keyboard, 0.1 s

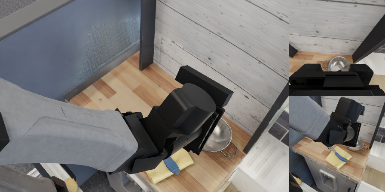R 114 541 291, 57 55 61, 75 -4 -66, 27. Camera 598, 0 82 57, 100 0 0

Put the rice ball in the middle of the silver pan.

> d2 f1 s2 x6
